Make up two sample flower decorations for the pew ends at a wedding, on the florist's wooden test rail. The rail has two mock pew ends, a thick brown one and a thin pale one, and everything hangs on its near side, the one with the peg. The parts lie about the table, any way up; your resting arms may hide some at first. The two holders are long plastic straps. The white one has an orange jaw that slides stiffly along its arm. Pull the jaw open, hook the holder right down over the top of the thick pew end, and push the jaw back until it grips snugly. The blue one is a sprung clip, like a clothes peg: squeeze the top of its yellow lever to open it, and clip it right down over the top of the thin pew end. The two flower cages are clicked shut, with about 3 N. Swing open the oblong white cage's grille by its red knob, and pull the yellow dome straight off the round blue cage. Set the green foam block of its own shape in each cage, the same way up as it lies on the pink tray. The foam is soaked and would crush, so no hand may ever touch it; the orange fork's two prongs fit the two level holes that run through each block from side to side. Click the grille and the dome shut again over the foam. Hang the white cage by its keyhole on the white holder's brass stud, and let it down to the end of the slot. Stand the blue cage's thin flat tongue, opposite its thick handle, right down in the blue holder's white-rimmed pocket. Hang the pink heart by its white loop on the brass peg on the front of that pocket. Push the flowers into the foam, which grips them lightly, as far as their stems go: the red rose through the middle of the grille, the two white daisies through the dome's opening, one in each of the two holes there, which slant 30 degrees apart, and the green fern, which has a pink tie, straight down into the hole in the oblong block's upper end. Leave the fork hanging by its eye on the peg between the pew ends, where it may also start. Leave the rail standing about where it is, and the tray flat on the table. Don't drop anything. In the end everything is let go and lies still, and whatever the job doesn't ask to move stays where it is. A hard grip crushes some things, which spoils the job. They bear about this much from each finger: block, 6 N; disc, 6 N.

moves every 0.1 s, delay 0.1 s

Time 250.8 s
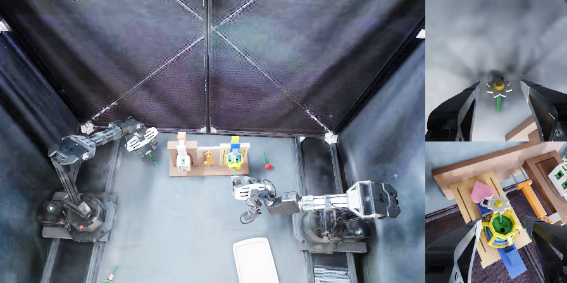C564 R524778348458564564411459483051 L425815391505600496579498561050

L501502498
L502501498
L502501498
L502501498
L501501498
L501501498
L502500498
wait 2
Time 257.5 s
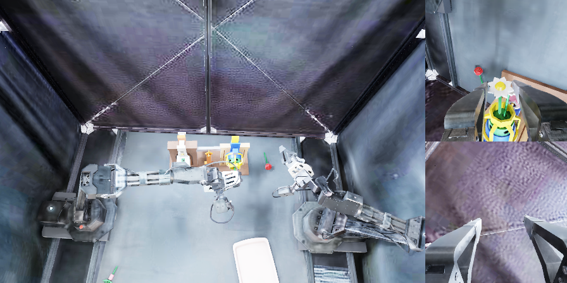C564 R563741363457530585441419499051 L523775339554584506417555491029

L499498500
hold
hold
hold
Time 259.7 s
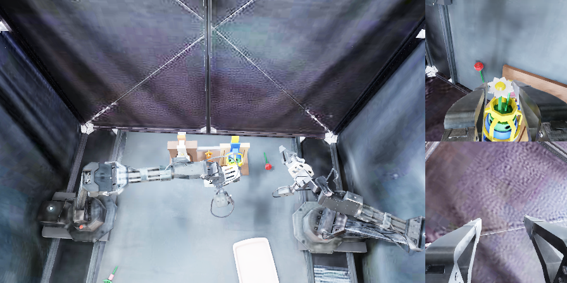C564 R563741363457530585441419499051 L524775344555583506417555491029

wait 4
L500501502
L500500505
L499500505
L499500505
L499500507498500500490
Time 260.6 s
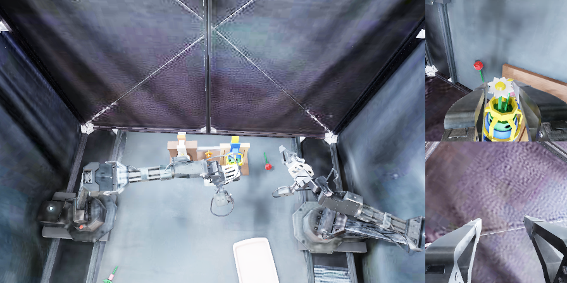C564 R563741363457530585441419499051 L524775345555583506417555491029

L500500507497499500490
L499500508
L499500508497499500490
L500499507497500500490
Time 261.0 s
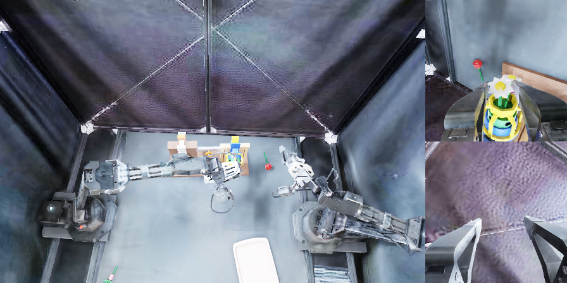C564 R563741363457530585441419499051 L524775347555584505417555489029

L500499506
L500500507498499500490
L500500507
L500500507
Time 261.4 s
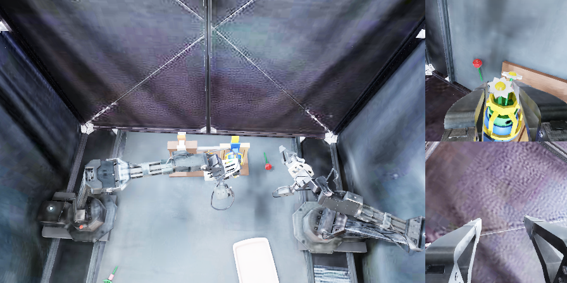C564 R563741363457530585441419499051 L524775349555584503417554488029

L500501507498500500490
L501500509
L500500507
L500499504
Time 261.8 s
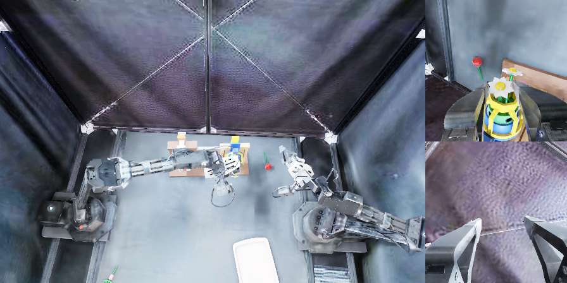C564 R563741363457530585441419499051 L524775352555584502417554488029

L500500502
L500501501
hold
L499501502
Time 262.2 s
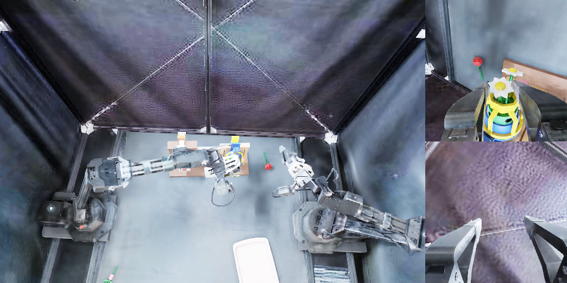C564 R563741363457530585441419499051 L524775352555584501417554487029

hold
L499501502
L499501502
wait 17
L500499499499500500524
L500499496499500500524
L500500496500500500519
L502499492
L503500489
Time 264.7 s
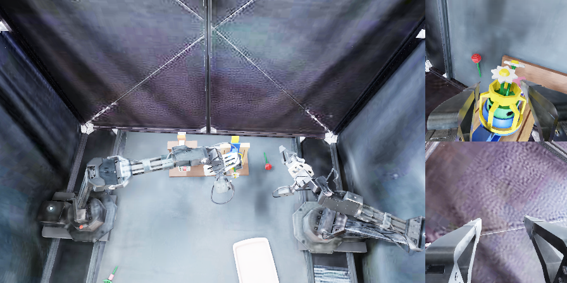C564 R563741363457530585441419499051 L524775354554584502417554486050

L503499489
L503500489
L503500489
L503499490
L502500491
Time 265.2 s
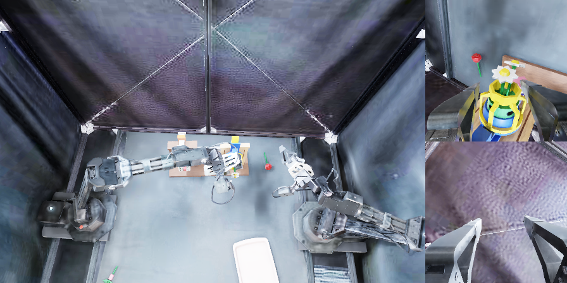C564 R563741363457530585441419499051 L524775354554584502417554486050

L501500494
L500499498
hold
L501498500
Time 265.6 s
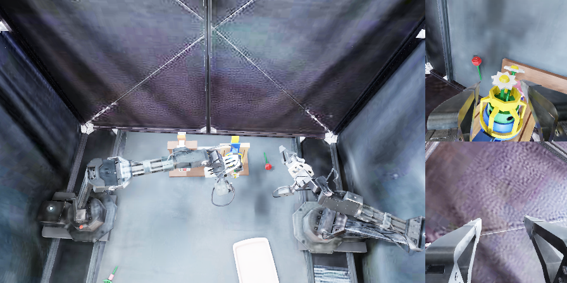C564 R563741363457530585441419499051 L524776352554584501417554487050

hold
L501498500
hold
L492489500
L485478499
L474475490498499501500
L468478482497499503500
L457492468495497507500
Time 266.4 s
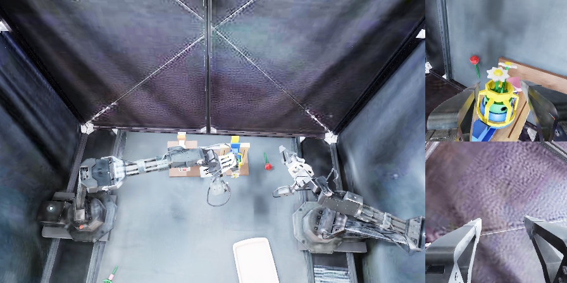C564 R563741363457530585441419499051 L518771350553585500416552485050

L450504456494497511500
L445511450495497513500
L443514450496498513500
L442515452497498513500
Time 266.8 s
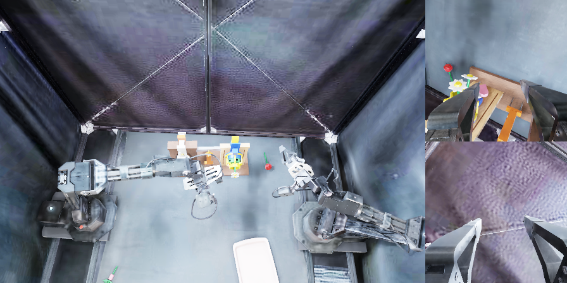C564 R563741363457530585441419499051 L501773336542591497411540478050

L442515452498499513500
L442515453499500513500
L443516453500501513500
L442517453501502513500
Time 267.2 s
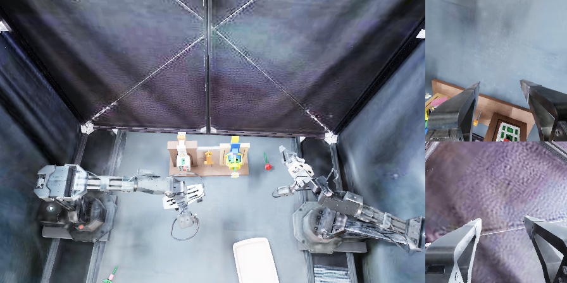C564 R563741363457530585441419499051 L480777319528596495407526475050

L442518454502503512500
L442518455503506512500
L443518455505508512500
L443518455506510511500
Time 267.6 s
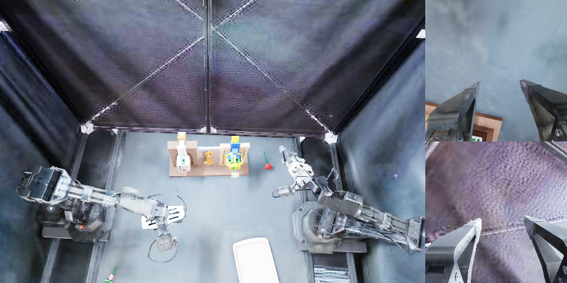C564 R563741363457530585441419499051 L460782303515599496403514478050

L443518455507512511500
L442519455509514510500
L442519457511516509500
L443519457512519508500
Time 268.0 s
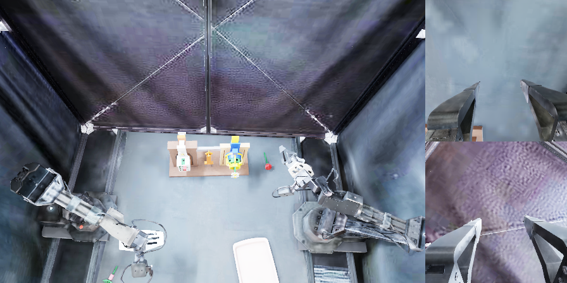C564 R563741363457530585441419499051 L439787286504600503400505492050

L444519458513521507500
L445520457515521504500
L446519456515522502500
L446519456515523500500
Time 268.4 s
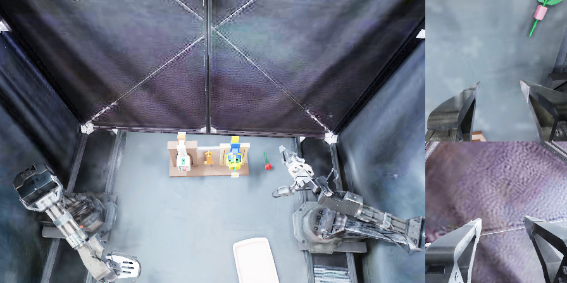C564 R563741363457530585441419499051 L419792270502599516401500516050

L448517454514522498500
L464523469511516497500
L478529484508510497500
L494521496504504498500
